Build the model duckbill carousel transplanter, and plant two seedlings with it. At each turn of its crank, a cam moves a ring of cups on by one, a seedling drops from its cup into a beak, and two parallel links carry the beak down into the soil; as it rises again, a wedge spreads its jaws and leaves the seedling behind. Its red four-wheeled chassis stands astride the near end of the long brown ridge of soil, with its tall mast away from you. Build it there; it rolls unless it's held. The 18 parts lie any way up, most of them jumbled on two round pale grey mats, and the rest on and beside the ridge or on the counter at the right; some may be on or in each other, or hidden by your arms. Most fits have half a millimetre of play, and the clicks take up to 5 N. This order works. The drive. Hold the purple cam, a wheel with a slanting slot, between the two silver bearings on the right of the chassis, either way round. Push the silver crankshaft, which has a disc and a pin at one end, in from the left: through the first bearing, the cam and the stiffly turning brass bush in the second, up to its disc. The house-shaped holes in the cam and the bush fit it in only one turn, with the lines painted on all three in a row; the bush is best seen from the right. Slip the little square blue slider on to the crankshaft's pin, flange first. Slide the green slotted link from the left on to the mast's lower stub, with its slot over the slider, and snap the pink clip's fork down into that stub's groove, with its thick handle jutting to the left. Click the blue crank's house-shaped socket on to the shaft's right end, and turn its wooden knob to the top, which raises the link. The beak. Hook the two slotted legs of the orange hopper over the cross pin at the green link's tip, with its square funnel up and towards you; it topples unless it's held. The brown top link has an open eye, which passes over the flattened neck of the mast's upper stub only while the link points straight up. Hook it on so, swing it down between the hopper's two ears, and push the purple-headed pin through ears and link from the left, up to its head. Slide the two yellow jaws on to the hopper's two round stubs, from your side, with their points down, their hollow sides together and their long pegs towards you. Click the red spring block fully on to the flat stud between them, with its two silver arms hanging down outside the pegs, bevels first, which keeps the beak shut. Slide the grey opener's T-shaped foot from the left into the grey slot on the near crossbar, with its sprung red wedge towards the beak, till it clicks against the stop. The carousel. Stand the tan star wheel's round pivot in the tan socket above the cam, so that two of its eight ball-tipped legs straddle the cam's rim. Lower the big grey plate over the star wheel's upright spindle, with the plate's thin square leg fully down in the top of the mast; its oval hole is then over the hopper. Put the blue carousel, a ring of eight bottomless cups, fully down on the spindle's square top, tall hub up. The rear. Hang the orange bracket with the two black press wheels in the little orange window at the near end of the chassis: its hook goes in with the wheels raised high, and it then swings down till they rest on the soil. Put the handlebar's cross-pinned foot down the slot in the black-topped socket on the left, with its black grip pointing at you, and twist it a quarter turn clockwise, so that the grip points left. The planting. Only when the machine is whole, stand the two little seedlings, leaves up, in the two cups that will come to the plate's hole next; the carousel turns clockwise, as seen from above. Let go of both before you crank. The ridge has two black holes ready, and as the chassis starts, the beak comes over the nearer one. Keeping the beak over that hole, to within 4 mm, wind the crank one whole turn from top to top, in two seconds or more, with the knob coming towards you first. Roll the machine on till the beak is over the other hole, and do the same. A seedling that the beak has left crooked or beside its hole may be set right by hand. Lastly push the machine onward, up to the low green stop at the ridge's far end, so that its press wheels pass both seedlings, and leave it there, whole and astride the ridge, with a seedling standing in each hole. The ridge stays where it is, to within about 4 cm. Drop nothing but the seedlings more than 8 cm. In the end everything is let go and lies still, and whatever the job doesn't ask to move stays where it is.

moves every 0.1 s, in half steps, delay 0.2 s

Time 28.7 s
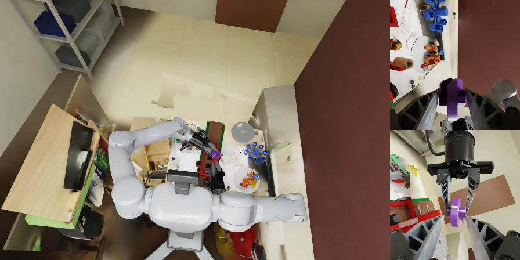C561 R531783360492508599536407510029e607743295 L535785372584532457534406498034e419737360

L501510497
L501504497
hold
hold
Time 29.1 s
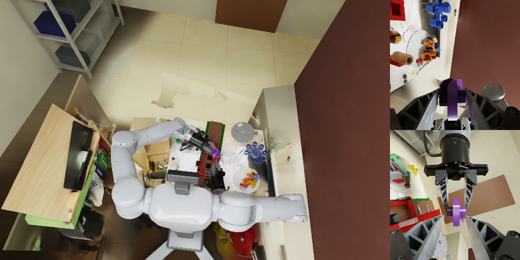C561 R531783361492507599536407510029e607743294 L535785372585527455534406509034e422738361

hold
hold
hold
hold
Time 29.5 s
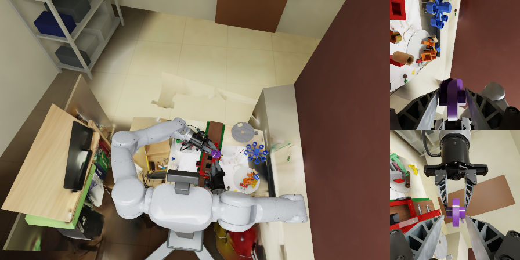C561 R531783361492508599536407510029e607743294 L535786372585527455534406509034e422738361

R499500507
R499500513501500497500
R498498516
R498498516
R498498514e498508490
R498498514e497510488
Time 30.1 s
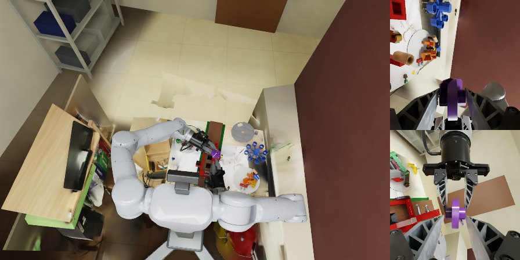C561 R532784363492508599534407510029e607743294 L535786372585527455534406509034e422738361

R501504508
R500502509
R499500507
R497498508502502499500
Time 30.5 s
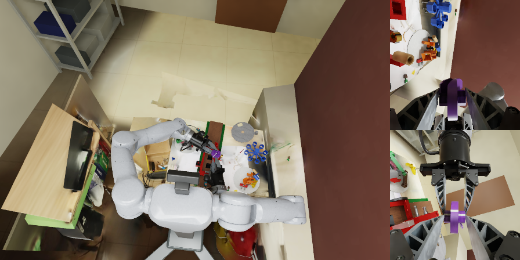C561 R531784365492507599534407509029e607744293 L535786372585527455534406509034e422738361

R498498510
R497498508e499506492
R499500507e499502487
R499502503
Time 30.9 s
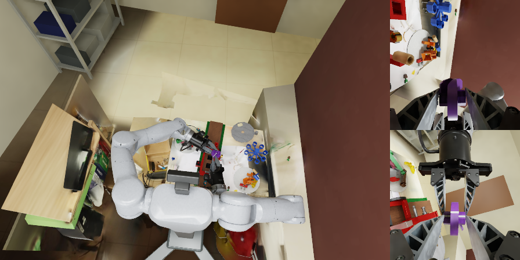C561 R531783367493507600534406508029e606745294 L535786372585527455534406509034e422738361

R499502503
R498500505
R499500507
R499498507
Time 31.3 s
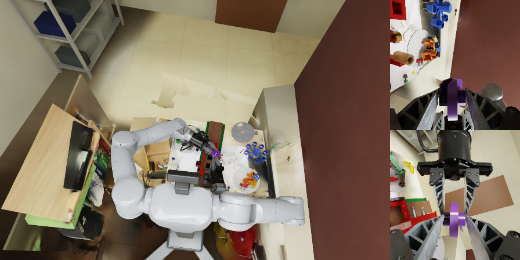C561 R531784368493507600534406509029e606745292 L535786372585527455534406509034e422738361

R497498508
R497500508
R497500508
R498498505
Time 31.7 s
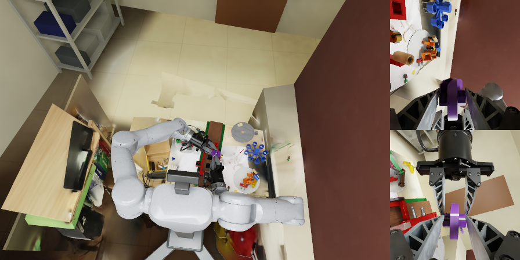C561 R531784369493507600533406509029e606746293 L535786372585527455534406509034e422738361

R499498503e500500491
Re500500491
R499502498498500501472
R500500500498500501472
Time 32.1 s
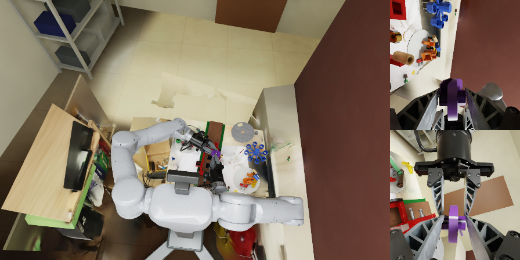C561 R531784370493506600534406508029e606746293 L535786372585527455534406509034e422738361

R500498500500500500486
R500498500500500500490
R498498501500500500490
R498498501500500500490
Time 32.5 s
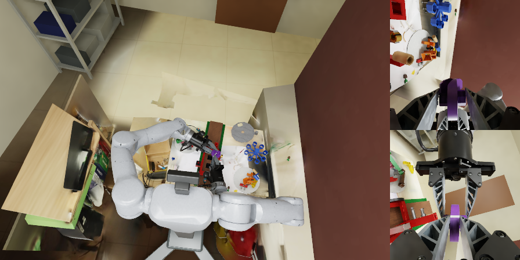C561 R531784370493507600534406509011e606746292 L535786372585526455534406509034e422738361

hold
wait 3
L500500500501500502514
L500500500501500502512
L500500500500500500510
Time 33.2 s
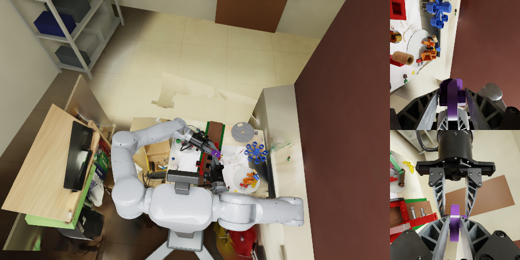C561 R531784370493507600534406509011e606746292 L535786372585527455534406509034e422738361

hold
hold
hold
hold
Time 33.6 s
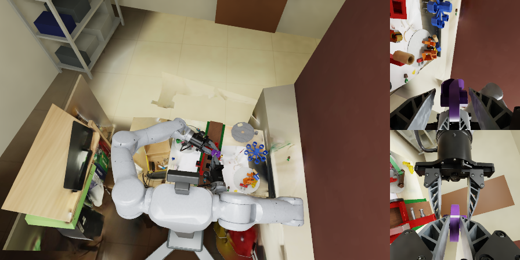C561 R531783370493507600534406509011e606746292 L535786372585527455535407509045e422738361

hold
L494496505
L488494508
L485494511
L485494511
L489496509
L491496509e501478506
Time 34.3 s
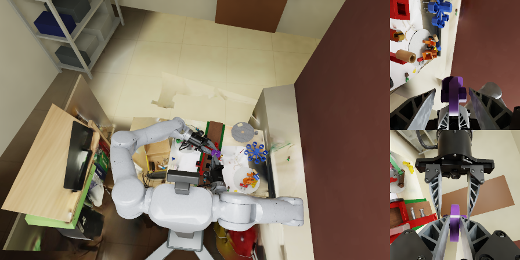C561 R531784370493507600534406509011e606746292 L533785373585527454535407509045e421737361

L490496507e501474508
L487502506
L489500505
L490500507
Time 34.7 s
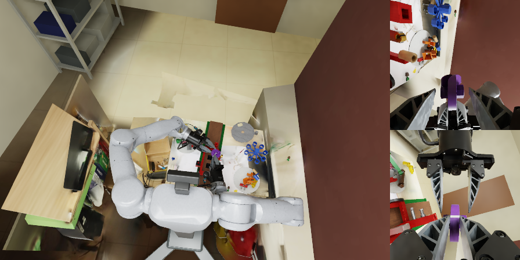C561 R531784370493507600534406509011e606746292 L531784374585526454534406510045e421735362

L492500506
L492498506e503478507
L492496506e504474509
L491502504
